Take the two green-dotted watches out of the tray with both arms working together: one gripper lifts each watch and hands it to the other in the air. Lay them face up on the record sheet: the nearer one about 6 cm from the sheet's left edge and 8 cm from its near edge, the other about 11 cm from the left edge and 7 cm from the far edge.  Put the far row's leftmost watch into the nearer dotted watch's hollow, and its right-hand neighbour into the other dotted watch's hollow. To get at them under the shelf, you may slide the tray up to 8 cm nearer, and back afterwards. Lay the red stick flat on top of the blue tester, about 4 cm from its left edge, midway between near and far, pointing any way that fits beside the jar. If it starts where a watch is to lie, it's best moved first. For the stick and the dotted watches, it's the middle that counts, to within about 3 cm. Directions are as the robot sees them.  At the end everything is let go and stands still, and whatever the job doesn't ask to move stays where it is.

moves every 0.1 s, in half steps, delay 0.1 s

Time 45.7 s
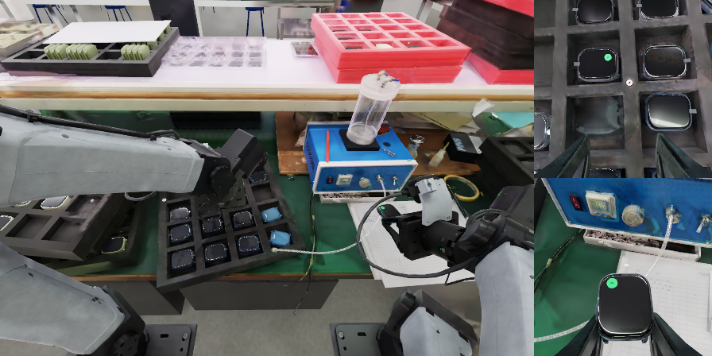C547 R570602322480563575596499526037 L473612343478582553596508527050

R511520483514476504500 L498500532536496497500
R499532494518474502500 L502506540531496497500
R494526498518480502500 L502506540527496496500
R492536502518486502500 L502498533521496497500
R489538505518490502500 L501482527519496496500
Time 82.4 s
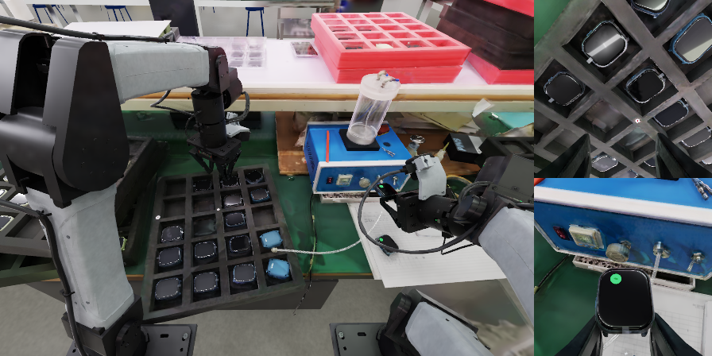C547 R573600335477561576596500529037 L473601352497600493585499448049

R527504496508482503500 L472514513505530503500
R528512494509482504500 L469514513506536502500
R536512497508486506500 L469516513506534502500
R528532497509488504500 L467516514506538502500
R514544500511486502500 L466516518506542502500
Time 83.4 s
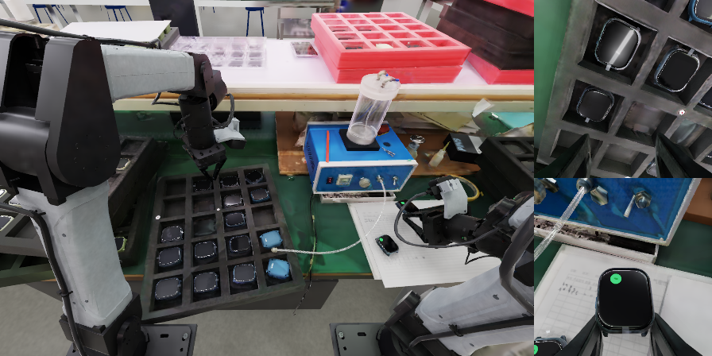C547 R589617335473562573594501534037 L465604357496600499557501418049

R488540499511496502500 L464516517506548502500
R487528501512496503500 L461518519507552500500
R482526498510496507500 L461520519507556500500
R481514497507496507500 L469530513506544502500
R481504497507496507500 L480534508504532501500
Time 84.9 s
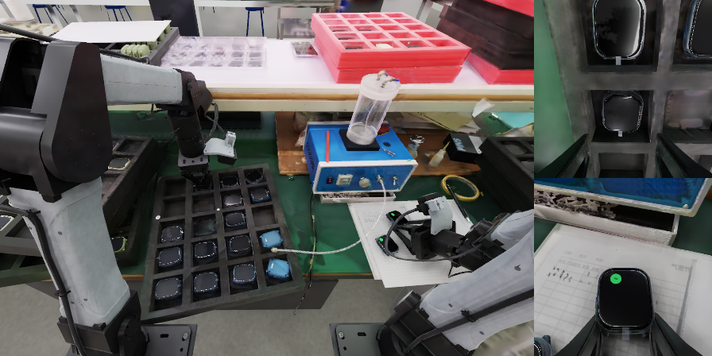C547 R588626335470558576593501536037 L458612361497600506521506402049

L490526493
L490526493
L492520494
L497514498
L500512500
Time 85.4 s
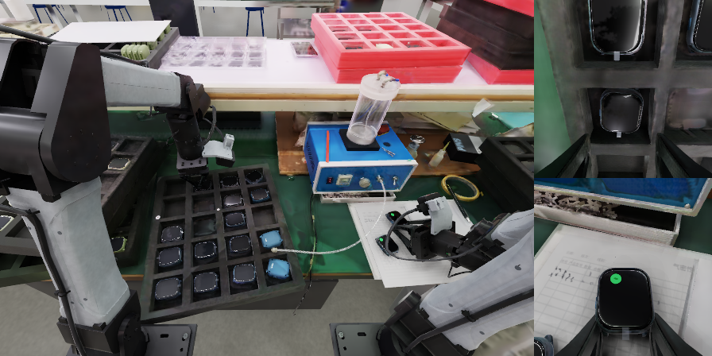C547 R587626335469558575593502537037 L457614361497600505521506402049

L501510498
L499506497
hold
hold
hold
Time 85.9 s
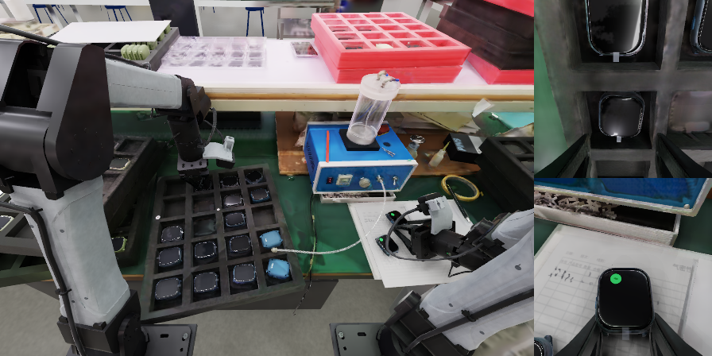C547 R588626335469558575593502537037 L457615361497600504521505402049

R502500501499502497514 L501498498500500500494
R502500501499502497510 L500498500500500500494
R502500501499502497506 L502500501500500500488
L502500501500500500488
L502500501500500500488
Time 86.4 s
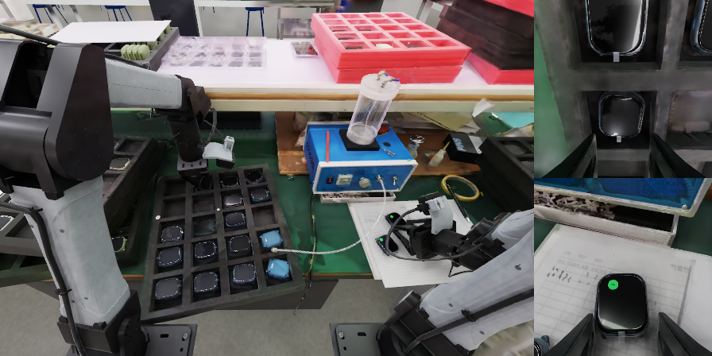C547 R588626335470558575593501537047 L457615361497600504521505402037

L502500501500500500490
L502498501500500500493
R497500498
R495500497
hold
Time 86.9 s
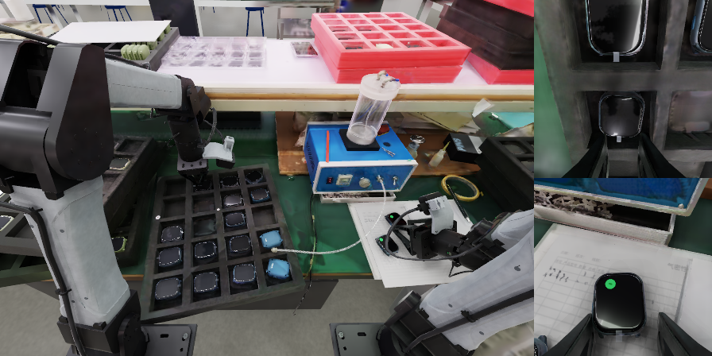C547 R588626335471559576593501536047 L457615361497600504521505402025

hold
R502480494 L501508503
R504458491 L502518504503500499500
R504440486 L499522504
R507430486 L501526503
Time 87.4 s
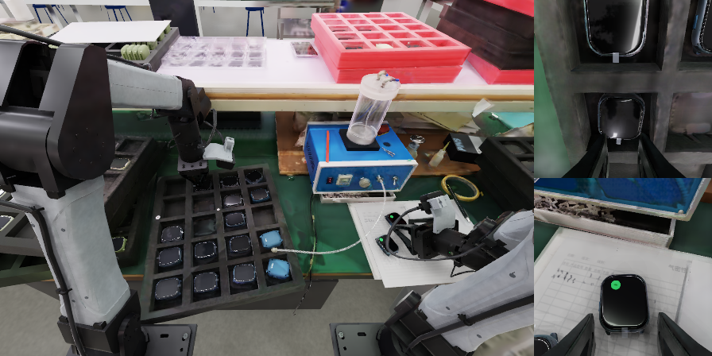C547 R588623334472559576594500535047 L457616361497600504521505402025

R499422487 L502520501
R489418488497494508500 L500514500
R484418492497494508500 L500508500
R478416493496496509500 L501506498
R474414492496496509500 L499506497
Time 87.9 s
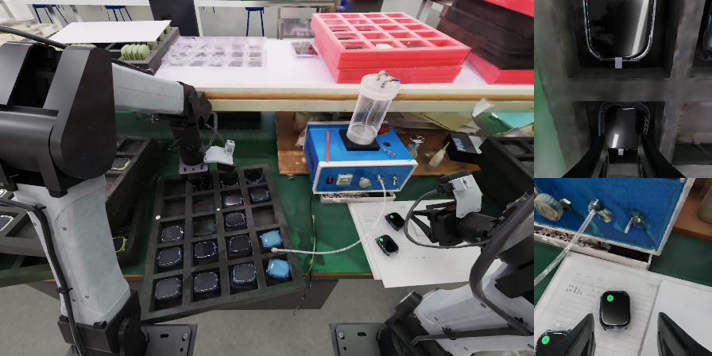C547 R591607333474559576594497535047 L457618361497600505521506402025

R474422492496498509500 L501506496
R453436495496498509500 L501504496
R428450496495498511500
R433466496493500510500
R430482494492504509500
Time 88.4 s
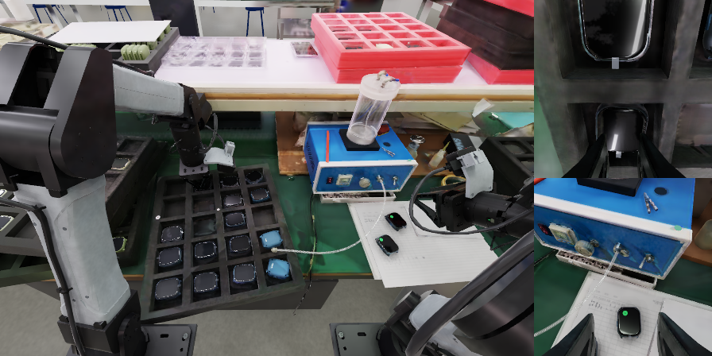C547 R584592333472558577593495537047 L457619361497600505521505402025

R425502493488506511500
R420506494488506511500
R423498499491510506500
R430496504492514504500
R433498506493514503500
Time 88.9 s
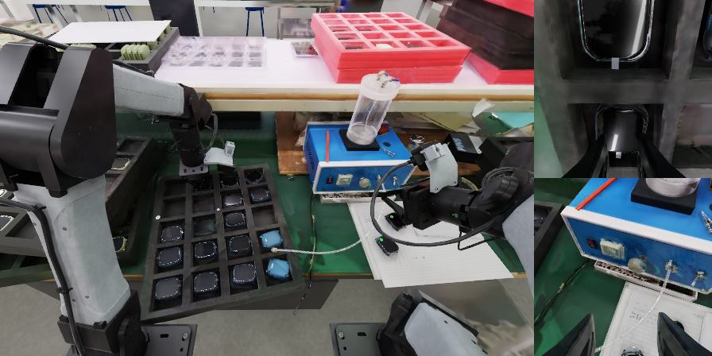C547 R565590331469560574592498540047 L457619361497600505521505402025

R440496508493518503500
R445494511494520501500
R451494516494522501500
R477494516497524501500
R488492518500524500500
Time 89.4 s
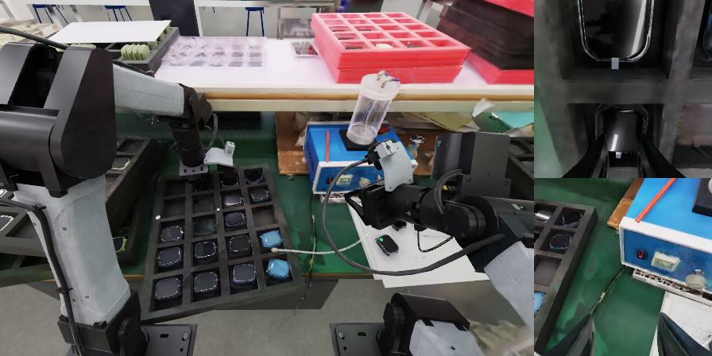C547 R547589330466563570590500543047 L457619361497600505521505402025

R491490521503522499500
R481488518506516499500
R482486519506514499500
R489486519507514497500
R494486520506512499500
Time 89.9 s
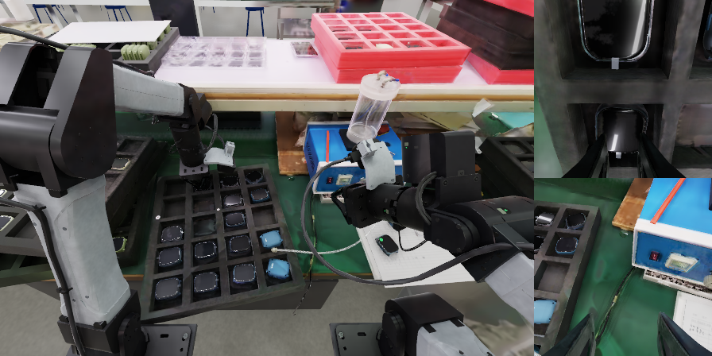C547 R541590330470565570593501538047 L457619361497600505521505402025

R494484520508512498500
R491480521508510498500
R488478521510508499500
R491478521509508501500
R496476521509508501500
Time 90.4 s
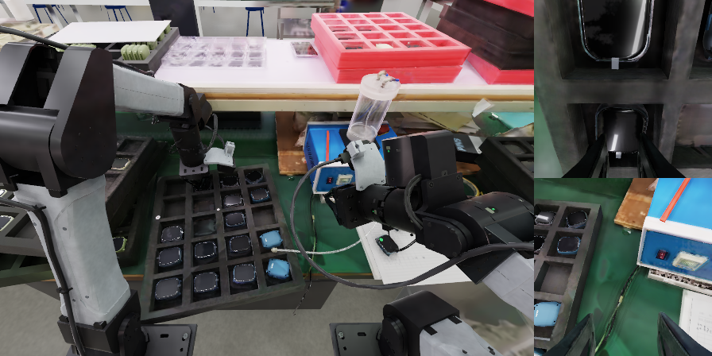C547 R538591330473566570593501536047 L457619361497600505521505402025

R498474521511506502500
R501474520512504501500
R501472520512504501500
R499474519512504501500
R499474519512504501500
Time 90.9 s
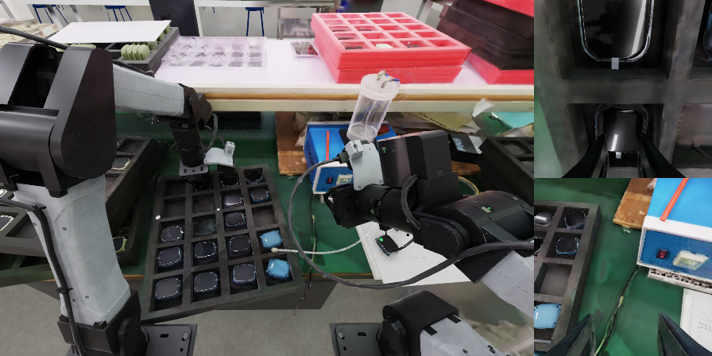C547 R538591330474566570594501534047 L457619361497600505521505402025

R498476518509502501500
R498480513507500500500
R499484509
R499490504
hold
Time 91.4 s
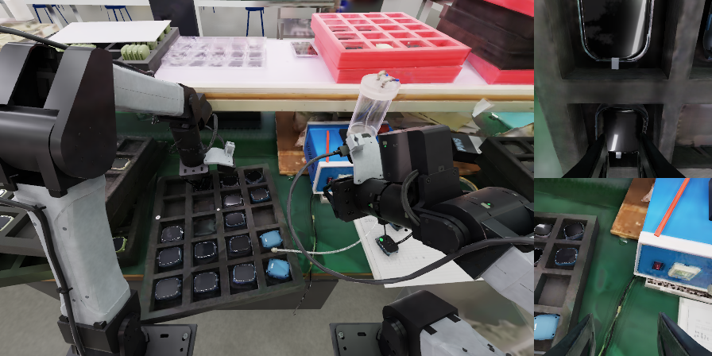C547 R538588332474563573594500533047 L457619361497600505521505402025

hold
hold
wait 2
L500502500502500501521
L500504500502498501521
L498508499502498501511
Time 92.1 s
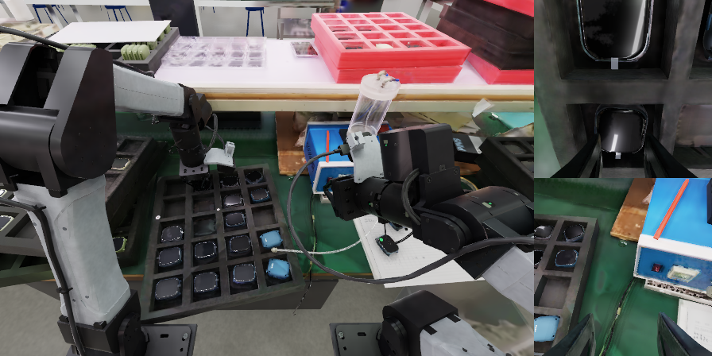C547 R538587333474562574594500533047 L457620361497600505521506402039

L498512496
L497514498
L497514498
L498510496
L498508496
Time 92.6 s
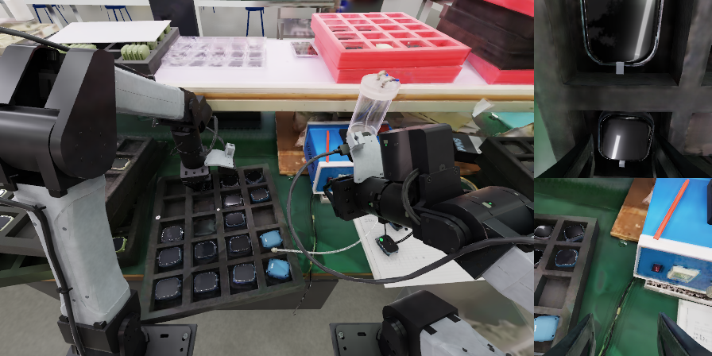C547 R538587333474562574594499533047 L457621362497600507521508403045

L498508496
L498508496
L498508496
L498508496
L498508496
L498508496
L498506496
L498506496
L498506496
L499506497
L499506497
L501504496
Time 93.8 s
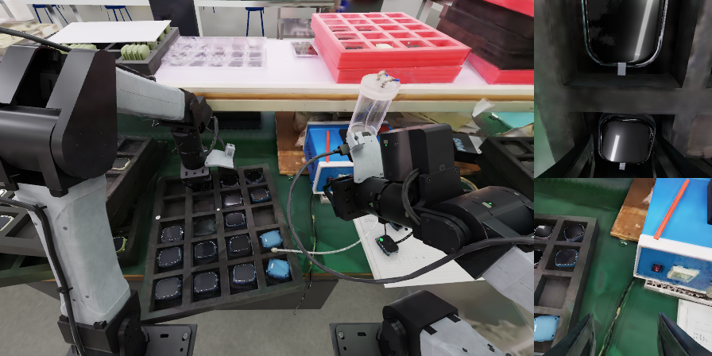C547 R538587333474563574594499533047 L457622362497600507522508403045

L499502494
L498502496
L499502494
L499502494
L501502496
L498502496
L499502494
L499502494
L501502496
L499502497497500501494
L498502496497500501494
L499500497500500500488
L500496500500500500488
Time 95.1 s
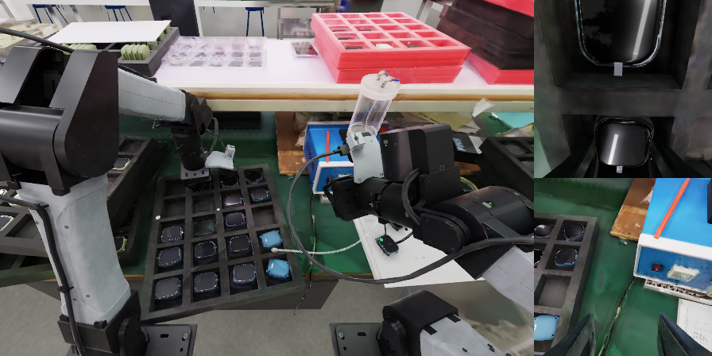C547 R538588332475563574594499533047 L457622361497600506522507403039

L500496500500500500488
L500496500500500500494
L500496500500500500494
L501484503503500499494
L501472503503500499504
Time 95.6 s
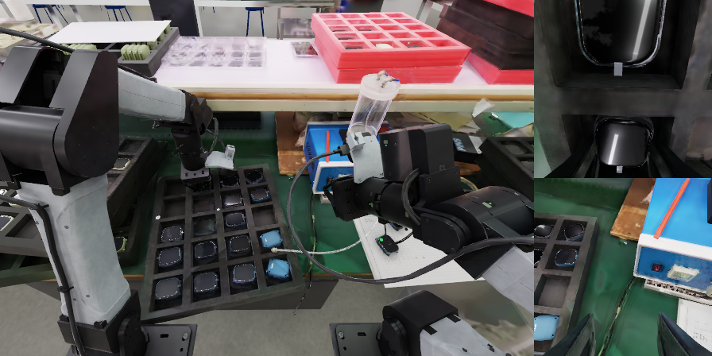C547 R538588332475563574594499533047 L457622361497600506522507403038

L501452503504500501500
L502432501506500502500
L502412501507500500500
L503394502510500499500
L507386493511500498500
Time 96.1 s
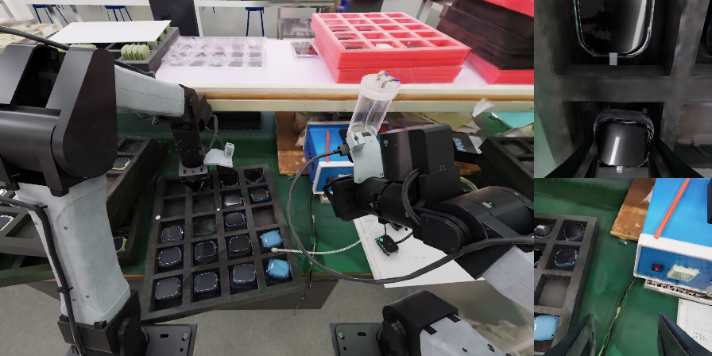C547 R538588332475563574594499533047 L456619360495600503522504403038

L511386488514500497500
L519412467514500497500
L526434450514500497500
L524456461514500497500
L521472454514500497500
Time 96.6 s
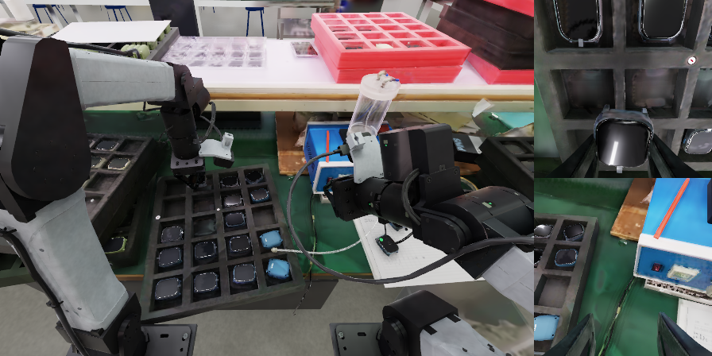C547 R538588332475563574594499533047 L458606350495600501521502402038

L523478455517498497500
L523478462518498495500
L528476466521498494500
L527480467521496494500
L524486471519496493500
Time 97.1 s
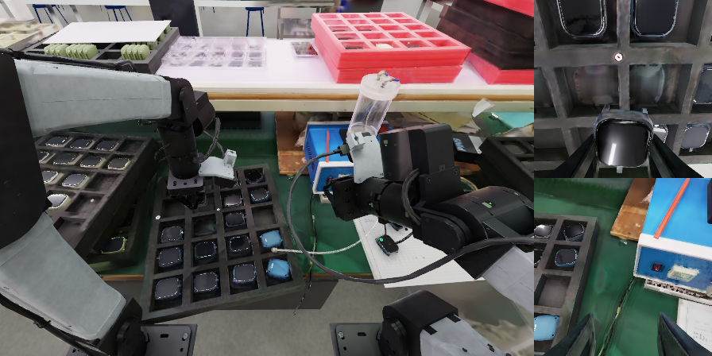C547 R538588332475563574594499533047 L460606335494600498520499402038

L522498486521496494500
L519506503522496493500
L521512509522498493500
L519506518523498491500
L520502528524498492500
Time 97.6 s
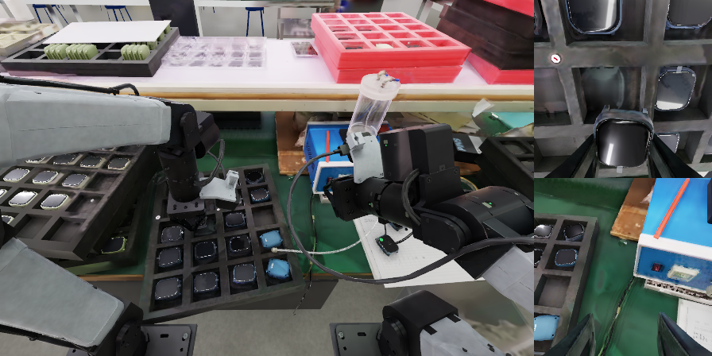C547 R538588332475563574594499533047 L462611325493600495521497402038

L520498535526498491500
L519498537524500492500
L516498537524500492500
L516498537523500491500
L517500536522500493500
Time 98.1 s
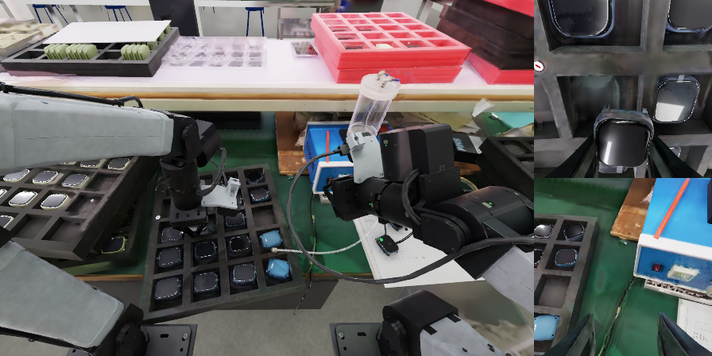C547 R538588332475563574594499533047 L462615324493600497522498402038

L517496536522500493500
L517492536522500493500
L516488537522500493500
L514486536519500493500
L516486534519500493500
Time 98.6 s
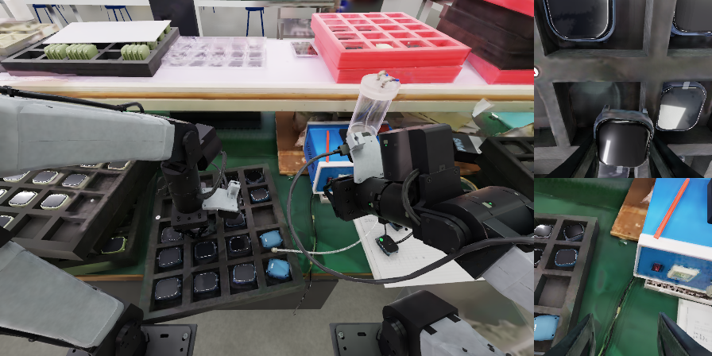C547 R538588332475563574594499533047 L462616324494600498522500402038

L514486533519500493500
L513486531516500494500
L511486524513500494500
L506490516509500497500
L505492511
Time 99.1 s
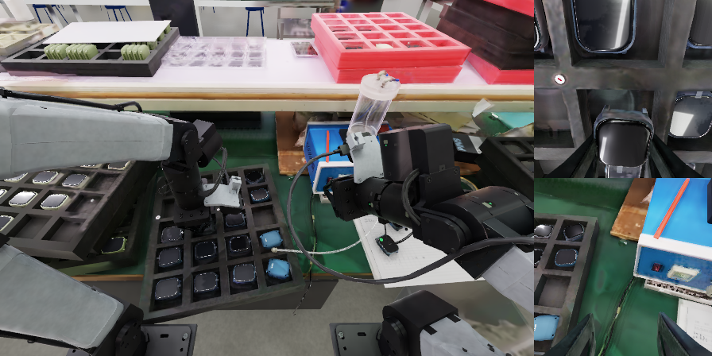C547 R538587332475563574594499533047 L464616327496600504522505403038

L502494504
L501496503
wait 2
L502506501
L502514504500502500500
L503522502
L500530500
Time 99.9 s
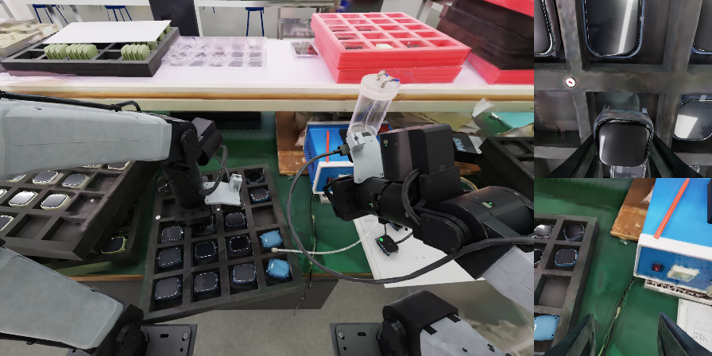C547 R538587332475563574594499533047 L464615329497600507522508403038

L499530494
L496536488493502503500
L496538488492502504500
L494536487491502503500
L494538487491502503500
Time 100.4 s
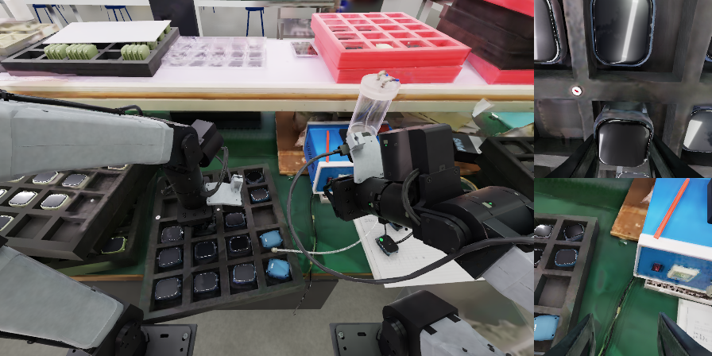C547 R538587332475563574594499533047 L465617330498600510522510403038

L494538487493502503500
L494534487493502503500
L494528487493502503500
L494524487493502503500
L494524487493502503500
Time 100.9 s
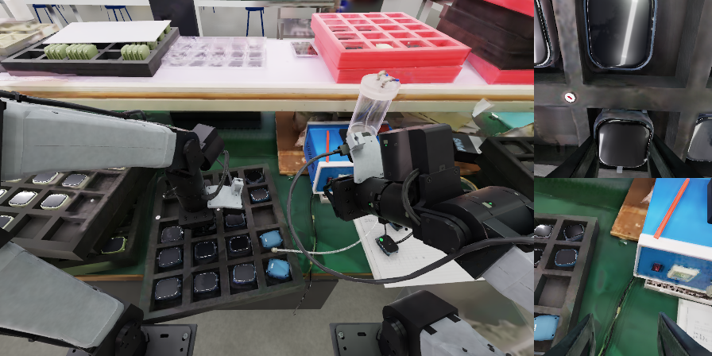C547 R538587332475563574594499533047 L465619330498600510522510403038

L494524487493502503500
L494524487493502503500
L494524487493502503500
L494522487492502502500
L494522487492502502500
L494522487492500502500
L494522487492502502500
L494522487492502502500
L496522488492502502500
L496524488492502502500
L496522488492502502500
L495502489492500502500
L494482491492500502500
L495474489492500502500
L498466489493502503500
L498470492
L497476493
L499480494
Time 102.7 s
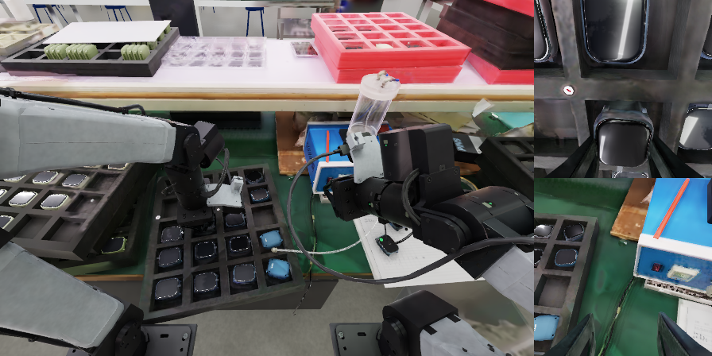C547 R538587332475563574594499533047 L465617329496600507521507403038

L499480497
L502480501
L501482503
L501490503
hold
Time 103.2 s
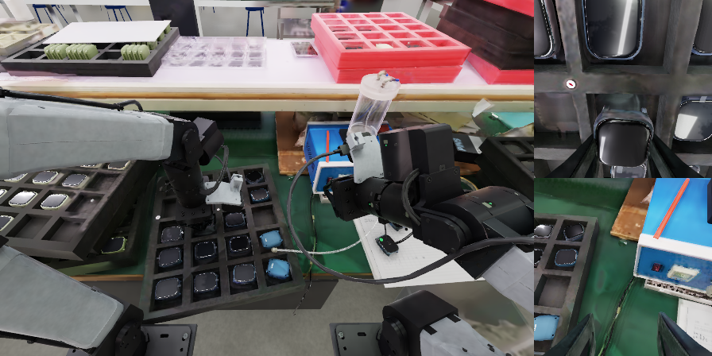C547 R538587332475563574594499533047 L465615329496600507521507403038

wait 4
L501508498
L501518498
L499526497
L499532494
L498530492
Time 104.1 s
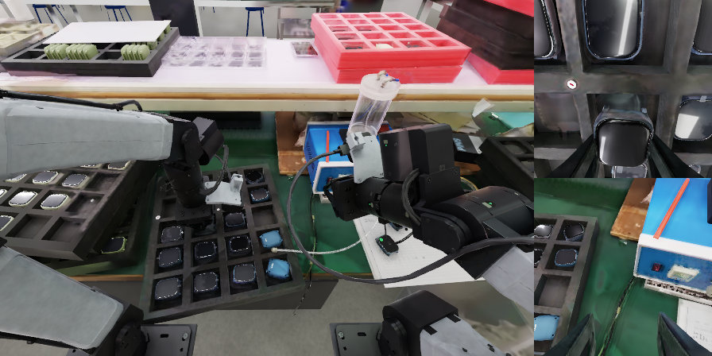C547 R538587332475563574594499533047 L465615329496600507521508402038

L499530494
L499532494
L498534492
L497538491
L498538492
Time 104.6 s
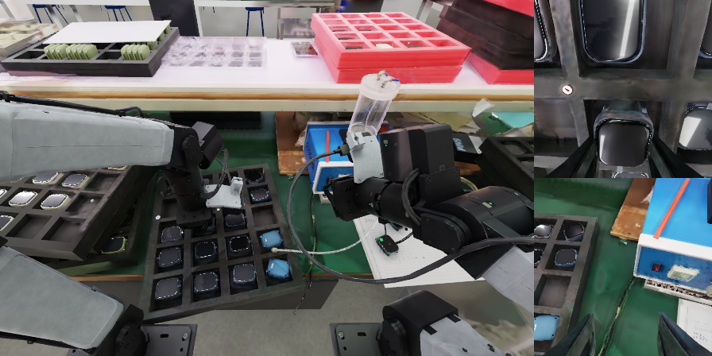C547 R538587332475563574594499533047 L465617329497600508521509403038

L498534492
L498528492
L498524492
L498522489
L498522489
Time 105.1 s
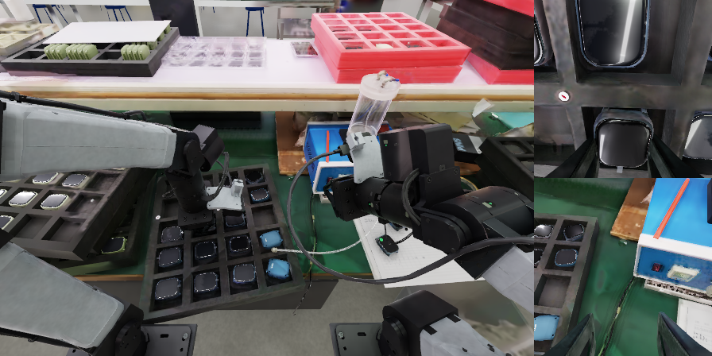C547 R538587332475563574594499533047 L465619329497600509521509403038

L496522488494500501500
L497520491
L499512494
hold
hold
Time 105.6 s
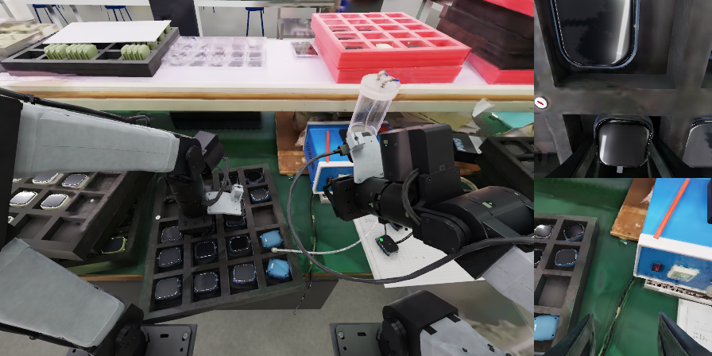C547 R538587332475563574594499533047 L464622328496600506520507402038

hold
hold
hold
L499500497498500499514
L499500497498500499507
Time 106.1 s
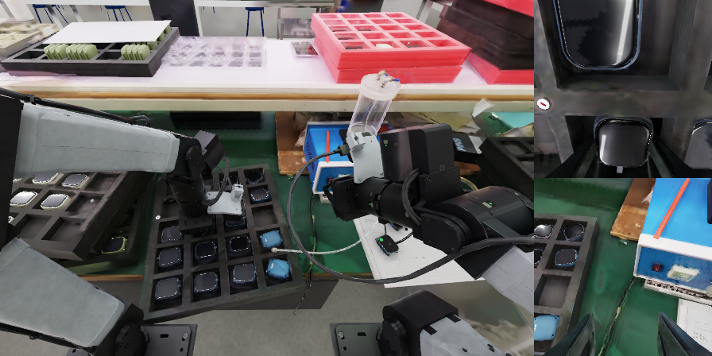C547 R538587332475563574594499533047 L464622328496600507520507402040

hold
L501500496
hold
L501500496
L502488497
L502476497
L502476497
L502476497
L501480498
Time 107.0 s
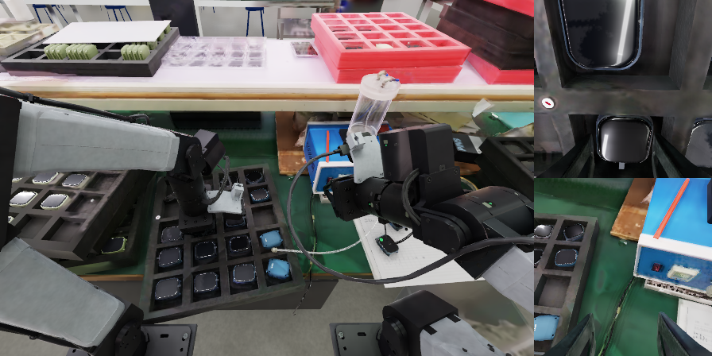C547 R538587332475563574594499533047 L465621328497600507520507402045

L500482500
L500482500
L501482498
L500484500
L500488500
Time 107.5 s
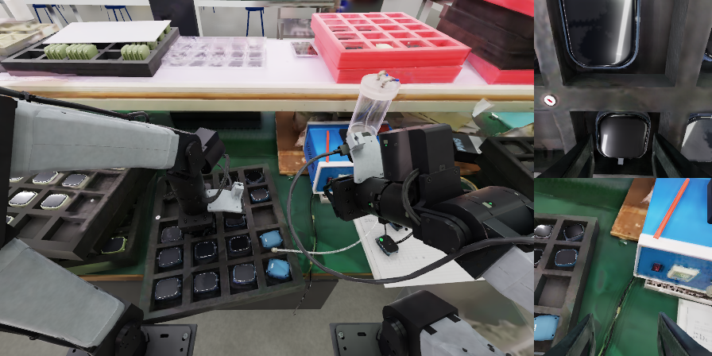C547 R538587332475563574594499533047 L465620328497600506520506402045

L499494502
hold
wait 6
L501484503502500501494
L501468503502500501494
L501456506502500501488
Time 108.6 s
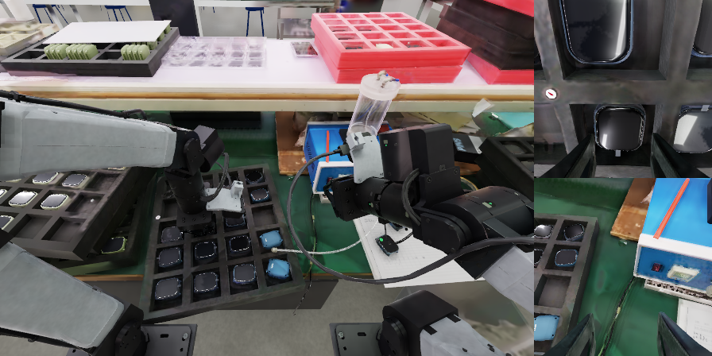C547 R538587332475563574594499533047 L465618327497600505520506402041

L500454507504500501488
L508468532503500502489
L516482556503500502494
L523490580
L517504564
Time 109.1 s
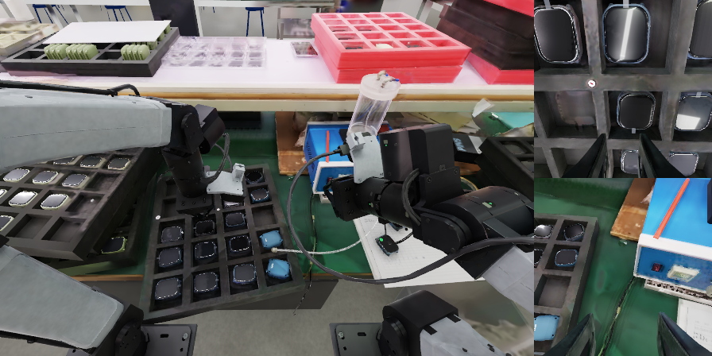C547 R538587332475563574594499533047 L467609333498600508520508402025

L514508565502500504500
L514506569
L519504587504498505500
L513506571504498505500
L512508568504498505500
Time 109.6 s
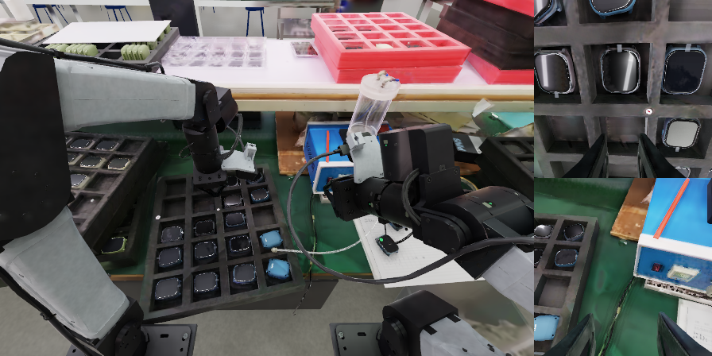C547 R538587332475563574594499533047 L472607347498599510519510402025

L511508570501498506500
L516508585503498507500
L509512569503498507500
L503530550501498506500
L498546535498498506500
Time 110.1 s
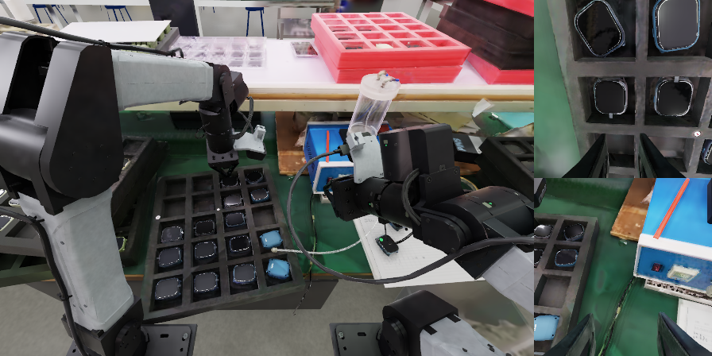C547 R538587332475563574594499533047 L476606361498599513519513403025

L497548529498498506500
L496550524
L497544522
L497542522
L496546517
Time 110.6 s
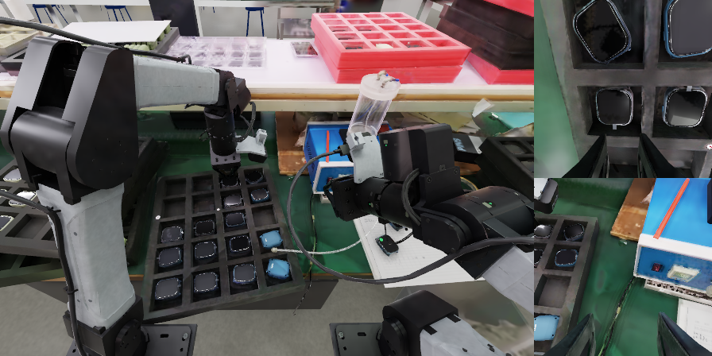C547 R538587332475563574594499533047 L477610363497599511519512403025

L493552510
L493554507
L492554509
L492554509
L492550509
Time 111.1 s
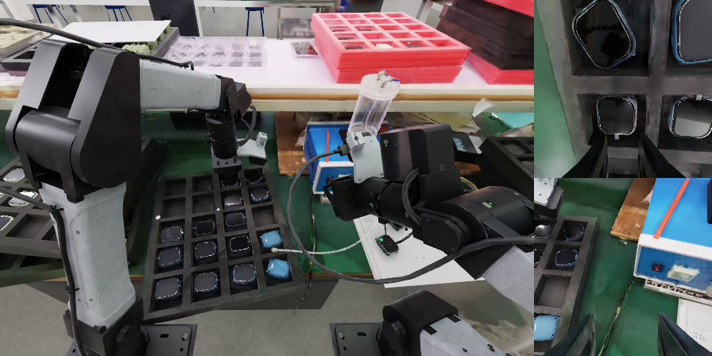C547 R538587332475563574594499533047 L477613364497599512519512403025

L493544507
L492538509
L493534507
L491534506
L491534506
